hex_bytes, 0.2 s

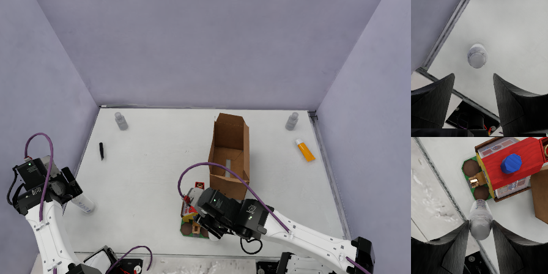R 14 802 210, -47 85 25, 47 0 88, 34. L -483 795 302, -33 82 47, 82 0 58, 61. Camera 980, -1 83 56, 100 1 0

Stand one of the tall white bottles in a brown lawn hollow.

80380881780180A7FBFFF800800800800800800494
